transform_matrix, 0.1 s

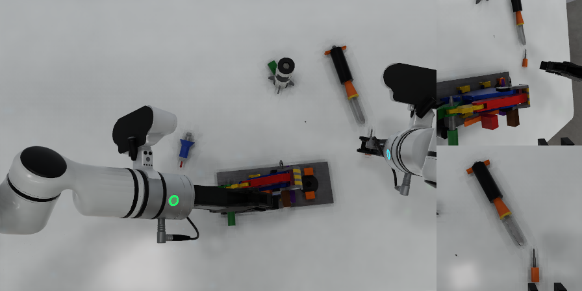R 358 -210 70, 24 -6 -97, -25 -97 0, 22. L 270 -9 162, -2 -78 -62, -3 -62 78, 19. Camera 168 60 929, 24 -1 -97, -6 -100 0
right matrix: 0.937 -0.254 0.239 0.358 -0.246 -0.967 -0.061 -0.210 0.247 -0.001 -0.969 0.070; gripper: 0.022
left matrix: 0.999 -0.030 -0.025 0.270 -0.038 -0.622 -0.782 -0.009 0.008 0.783 -0.622 0.162; gripper: 0.019

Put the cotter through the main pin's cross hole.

right matrix: 0.937 -0.252 0.240 0.358 -0.244 -0.968 -0.062 -0.209 0.248 0.000 -0.969 0.070
left matrix: 0.940 0.335 -0.069 0.258 0.163 -0.615 -0.771 -0.007 -0.301 0.713 -0.633 0.168
